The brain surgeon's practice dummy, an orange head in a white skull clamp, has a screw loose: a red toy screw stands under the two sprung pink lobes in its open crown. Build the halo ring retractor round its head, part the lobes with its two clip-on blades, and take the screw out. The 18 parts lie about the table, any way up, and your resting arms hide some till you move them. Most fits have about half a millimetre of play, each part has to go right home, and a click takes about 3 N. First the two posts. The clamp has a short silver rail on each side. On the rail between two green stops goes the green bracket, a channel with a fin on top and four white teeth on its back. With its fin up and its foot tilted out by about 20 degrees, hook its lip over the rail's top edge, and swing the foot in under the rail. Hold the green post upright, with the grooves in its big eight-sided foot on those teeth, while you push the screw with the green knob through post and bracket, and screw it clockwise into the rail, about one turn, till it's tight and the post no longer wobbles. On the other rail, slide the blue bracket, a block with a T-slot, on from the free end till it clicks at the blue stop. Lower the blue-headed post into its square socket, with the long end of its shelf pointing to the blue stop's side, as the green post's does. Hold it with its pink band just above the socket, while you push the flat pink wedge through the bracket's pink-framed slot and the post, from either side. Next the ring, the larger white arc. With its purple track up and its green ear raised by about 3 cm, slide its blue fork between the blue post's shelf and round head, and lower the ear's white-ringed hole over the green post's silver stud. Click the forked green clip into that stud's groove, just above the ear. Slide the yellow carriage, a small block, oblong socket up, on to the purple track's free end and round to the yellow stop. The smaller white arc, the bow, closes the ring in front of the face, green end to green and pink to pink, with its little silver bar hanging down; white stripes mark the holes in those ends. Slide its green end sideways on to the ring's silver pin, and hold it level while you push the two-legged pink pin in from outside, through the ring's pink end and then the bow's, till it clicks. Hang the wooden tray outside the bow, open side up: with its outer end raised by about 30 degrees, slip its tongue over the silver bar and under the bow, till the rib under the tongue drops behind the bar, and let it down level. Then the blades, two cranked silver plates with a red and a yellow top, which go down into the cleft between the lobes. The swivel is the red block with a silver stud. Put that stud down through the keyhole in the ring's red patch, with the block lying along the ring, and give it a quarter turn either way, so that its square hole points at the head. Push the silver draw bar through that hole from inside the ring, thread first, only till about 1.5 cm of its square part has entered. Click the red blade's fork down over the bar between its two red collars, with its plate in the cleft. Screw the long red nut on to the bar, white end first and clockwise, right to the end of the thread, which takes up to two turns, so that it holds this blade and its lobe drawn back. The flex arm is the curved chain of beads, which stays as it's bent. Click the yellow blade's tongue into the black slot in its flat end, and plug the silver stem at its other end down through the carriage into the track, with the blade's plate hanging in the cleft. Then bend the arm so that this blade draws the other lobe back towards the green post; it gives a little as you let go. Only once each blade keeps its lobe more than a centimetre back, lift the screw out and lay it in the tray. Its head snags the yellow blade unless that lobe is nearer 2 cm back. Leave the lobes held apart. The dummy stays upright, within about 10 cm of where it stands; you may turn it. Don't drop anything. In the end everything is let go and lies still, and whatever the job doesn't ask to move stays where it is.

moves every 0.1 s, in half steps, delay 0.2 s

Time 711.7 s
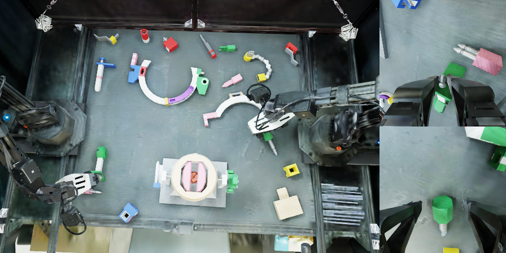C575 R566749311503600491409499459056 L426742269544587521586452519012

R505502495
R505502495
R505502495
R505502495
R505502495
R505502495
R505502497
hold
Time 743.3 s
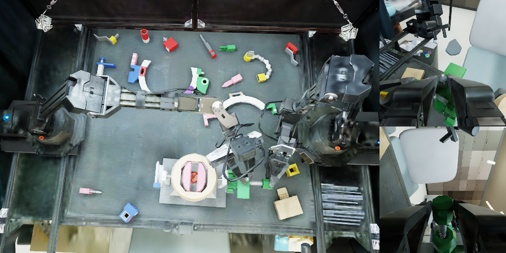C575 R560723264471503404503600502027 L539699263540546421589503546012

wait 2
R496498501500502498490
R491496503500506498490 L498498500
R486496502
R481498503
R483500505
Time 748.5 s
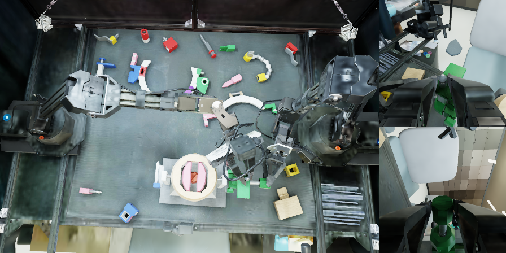C575 R557722264471503404504600502027 L539699263540546421588503547012

R475502506
R473502505
R473502504
R473502504
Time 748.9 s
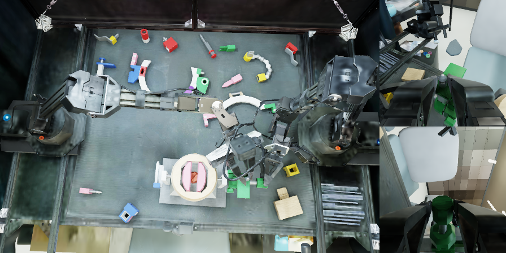C575 R555722264471503404504600502027 L539699263540546421588503547012

R500500500500500500490
R500500500
L504502503
hold
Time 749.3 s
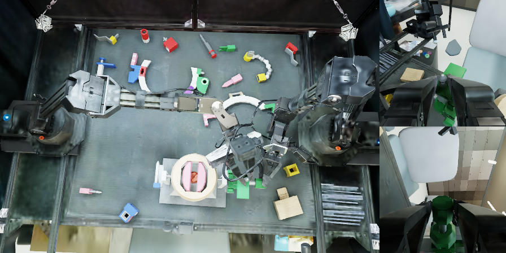C575 R555722264472503404504600502027 L539699263540546420589503546012

hold
R498500502
R500500502 L500504500
R502500502500504502490 L500504500
R504500503 L500506500
L500506500
L500506500
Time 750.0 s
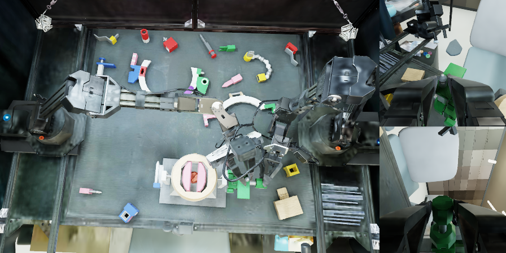C575 R555722264471503404504600502027 L540699263541545421588502547012

L498504500
L498504500
L498504500
L498504500
L498504500
L498506500
L498504498
L498504502
L500504502
hold
L498504500
L498504500
hold
L498504500
L498504500
L498504500
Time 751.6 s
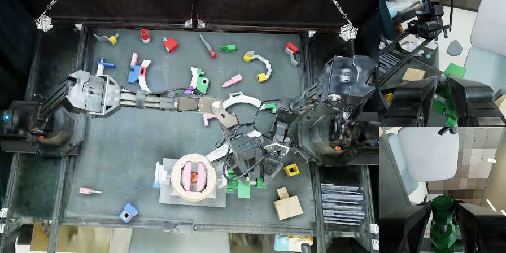C575 R555722264470503405504600502027 L540699263541545421588502547012

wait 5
R498500502
R496500501
R494500501
R491500503
R489500502
R487500504
R485498504
R481498505
R479498505
R500500500500500500490
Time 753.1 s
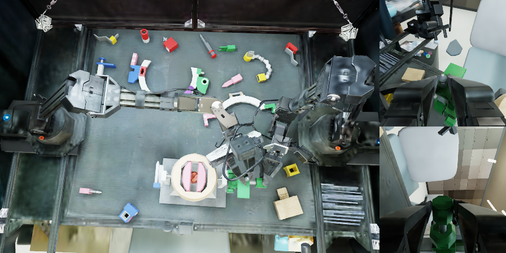C575 R555722264471503404504600502027 L539699263541545421588503547012

hold
hold
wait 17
L500498500
R502500500 L498496500
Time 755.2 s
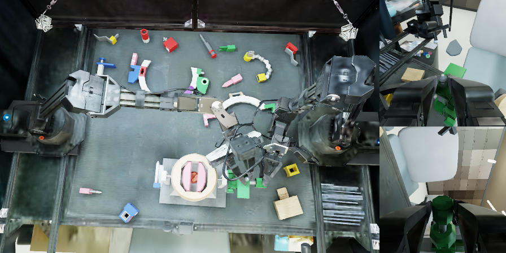C575 R555722264471503404504600502027 L539699263541546421588503547012

L498492500
L500492502
L498492500
L498492500
L498492500
L498492500
L500492502
L498492500
L500490502
L500490502
L500490502
L500490502
L500490502
R500500500 L500490502
L500494502
L500492502
R498500500 L500492502
L500492502
L500494500
L500494500
L500492500
L500492500
L500494500
L500494500
L500494500
L500494500
L500494500
L500494500
L500494500
R498500500 L500494500
L500494500
L500492500
L500492500
L500490500
L500490500
R500500500 L500490500
L502488500
R502500500 L500488500
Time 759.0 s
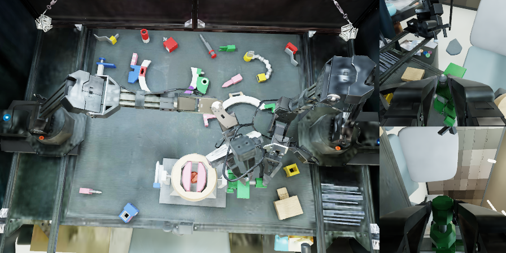C575 R555722264471503404504600502027 L539699263540546421588503547012

L500488498
L500486498
L502488500
L502486500
L500484498
L500484498
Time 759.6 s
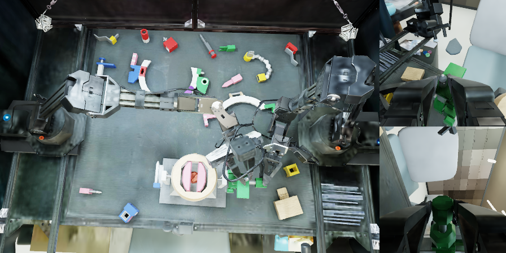C575 R555722264471503404504600502027 L539699263540547421588503547012

L500486498
L500486498
L502484498
L502484498
L500486498
R500500498 L502484498
L502484498
L502484498
L502486498
R500500500 L502486498
L502488498
R501500496 L502490498
R501500496 L502490498
R503500494 L502494498
R503500494 L502494498
R505500495500502500490 L502496498
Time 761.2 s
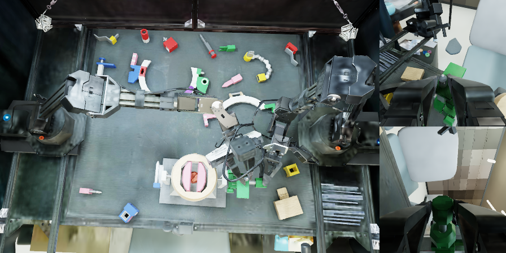C575 R555722264471503404504600502027 L539699263540547421589503546012

R505500495 L502496498
R503500494 L502496498
R505500495 L502496498
R505500495 L502496498
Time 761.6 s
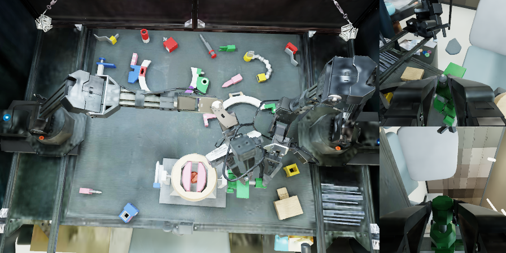C575 R555722264469503405504600502027 L539699263540547421589503546012

R505500495 L502496498
R505500495 L502496498
R505500497 L502496498
R505500497
R505502497
R503502496
R503502496
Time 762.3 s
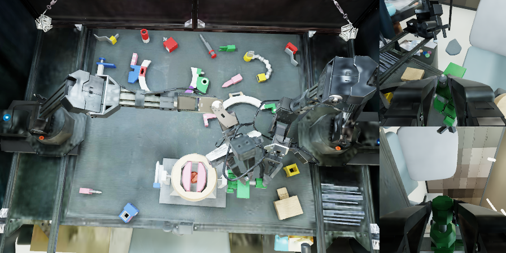C575 R555721264469503405504600502027 L539698263540546421588503547012

R503502496
R501502496
R499502496
R496502497
R496502497
R494502497
R492502499
R490502498
R488504498
R484504499
R482502499
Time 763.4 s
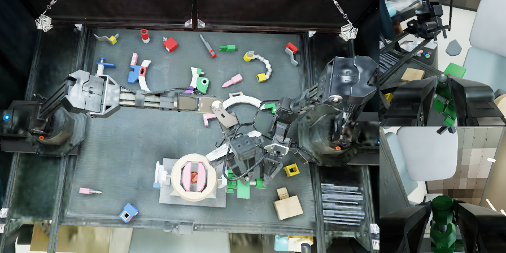C575 R555721264470503405504600502027 L539698263540546421588503547012

R500500500
hold
hold
hold
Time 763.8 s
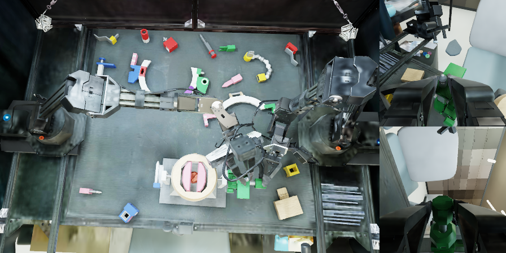C575 R554721264470503405504600502027 L539698263540546421589503546012

L500502502
R500500500 L498500502
R502500500 L496504501500500498490
R502502500 L496504501
R504502501 L496504501
R506502499 L494504501500500500490
R509502497 L494504501
R509502495 L494506501500500500490
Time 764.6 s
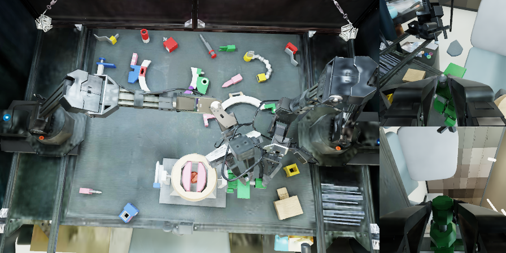C575 R554721264469503405504600502027 L539698263542545421588501547012

R509502495 L494504501
R509502495 L494504499
R509502495 L494506499
R509502495 L494506499
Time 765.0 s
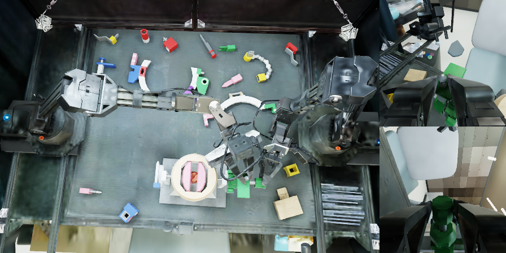C575 R554721264468503405504600502027 L539698263543544421588500548012

R509502495 L494506499
R509502495 L494506499
R509502495 L494506499
R509502495 L494504499
R507502495 L494506499
R509502495 L494506499
R509502495 L494506499
R509502495 L496506499
R511502494 L496506499
R511502494 L496504499
R511502494 L496504499
R509502495 L496504499
R509502495 L496504499
R509502495 L496506499
R509502495 L498504500
R509502495 L498504500
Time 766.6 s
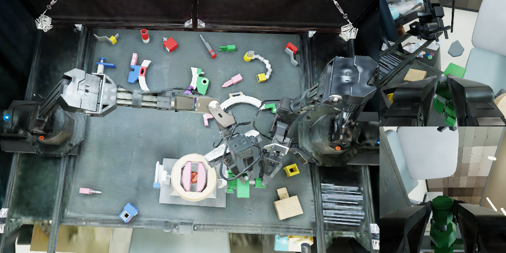C575 R554721264468503405504600502027 L539698263543544421588500548012

R509502495 L498504500
R509502495 L498504500
R507502495 L498504500
R507502495 L498504500
R507502495 L498504500
R507502495500498500519 L498504500
R507502495500498500519 L498504500
R507502495500498500516 L498504500
R505502495
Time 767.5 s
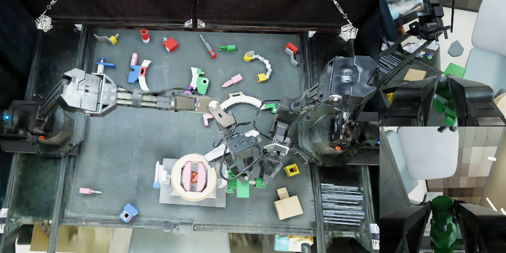C575 R555722264468503405503600502036 L539698263543544421588500548012

R505500497
R505500497
R505500495
R505500495
R505500497
R505500495
R505500495
R505500497
R503500496
R505500495
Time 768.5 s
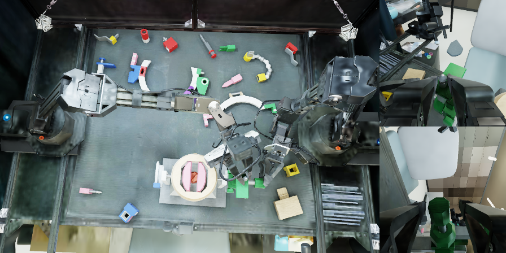C575 R555722264469503405503600502044 L538699263542545421588501547012

R505500495
R505500495
R503500496
R505500495
R503500496
R503500496
R503500496
R503500496
R503500496
R503500496
R503500496
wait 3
R503500505
R504500511
R510500536502500502500
R514498559503500505500
R514500559514498523500
R512500547524494539500
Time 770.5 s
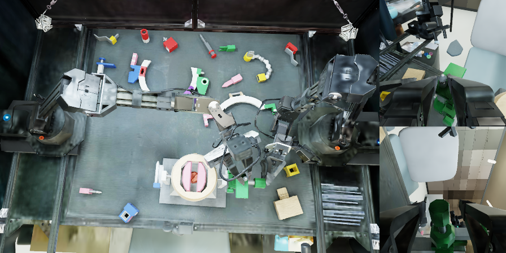C575 R557722266470503405503600503044 L538699263542545421588501547012

R505502531536486553500
R500506524541484560500
R494510523544484562500
R490514525546486561500
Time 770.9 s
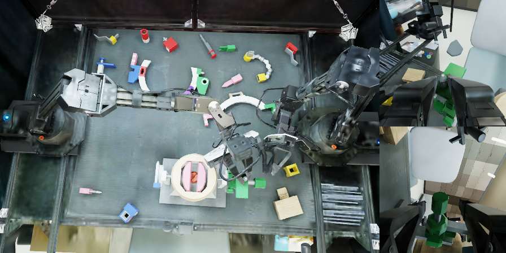C575 R560722273475512404475595518044 L538699263542545421588501547012

R481522527549490559500
R477528527551492559500
R473536528553494558500
R469540529555496556500
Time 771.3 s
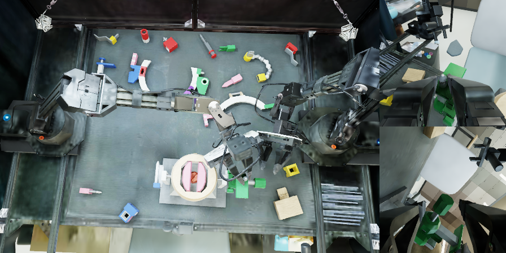C575 R559725276476529407441572537044 L538699263542545421588501547012

R466540533558494552500
R468538533560492551500
R469534537561490549500
R469530539561488547500
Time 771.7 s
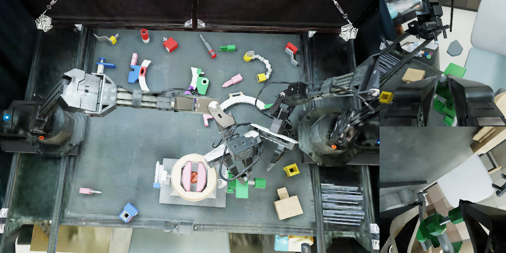C575 R555732280468547417423538551044 L538699263542545421588501547012

R469524539561488545500
R470518533563486545500
R471514526561484545500
R470510519561484547500
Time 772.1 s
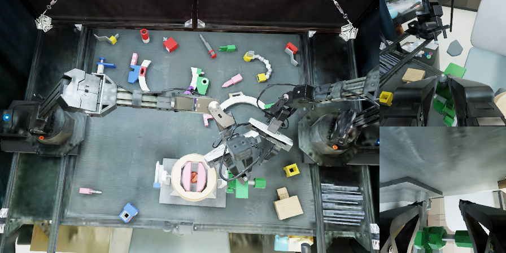C575 R551737286459564435413495550044 L538699263542545421588501547012

R479506517562482543500
R487504514563480537500
R495502515564476531500
R500502514566472528500
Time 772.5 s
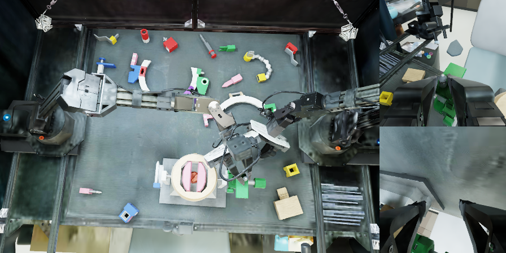C575 R548739288448572454415456529044 L538699263542545421588501547012

R502500513565468523500
R501498508563466523500
R499494504563460521500
R500492500560460516500
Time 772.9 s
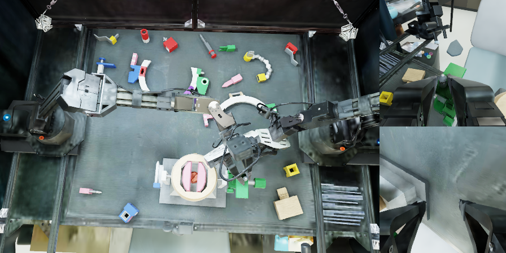C575 R549741289442577474424437486044 L538699263542545421588501547012

R502488498560458514500
R502484498561454512500
R505482497561452510500
R509480495559454508500
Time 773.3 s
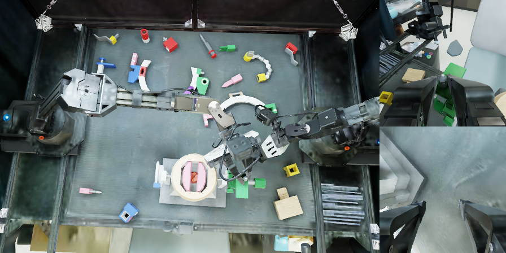C575 R552740288440579486439444444044 L538699263542545421588501547012

R509478495556456504500
R509476493558454504500
R511484498559458500500
R511488496559458498500
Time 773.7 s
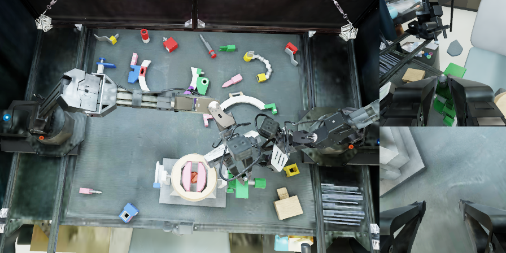C575 R556740288442581497463470412044 L538699263542545421588501547012

R510498500564462495500
R510504502566466493500
R502498500568466495500
R496490499569466498500
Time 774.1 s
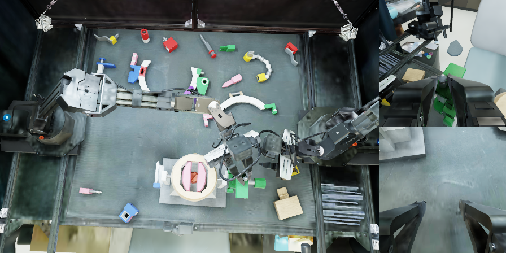C575 R560741289444582514486507401044 L538699263542545421588501547012

R491480492568464504500
R490474488570464508500
R490464478567464513500
R489456472566464517500
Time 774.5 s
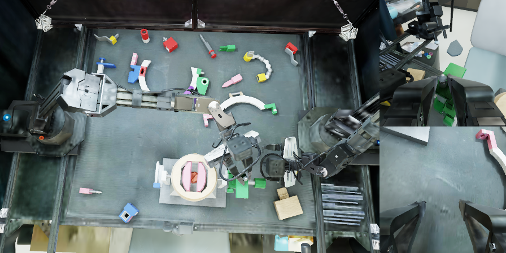C575 R562740290440573534508547412044 L538699263542545421588501547012

R491448458565462523500
R494444450562462527500
R498442441559460532500
R501442437555460534500
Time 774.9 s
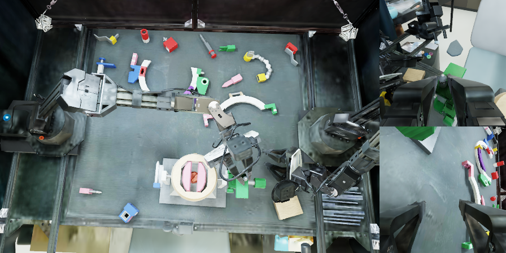C575 R561734285425550543519579442044 L538699263542545421588501547012

R503448436553456535500
R505452434550452537500
R507460432545450536500
R511466435541448535500
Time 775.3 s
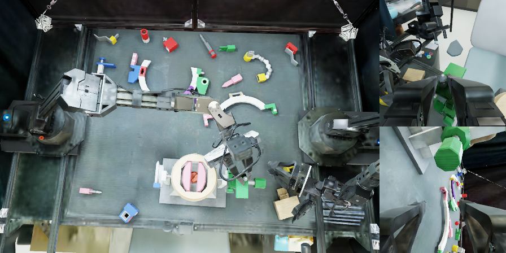C575 R562727277409525534515595472044 L538699263542545421588501547012

R500474451530460527500
R488480465519472519500
R483486483508486512500
R481490495503494509500
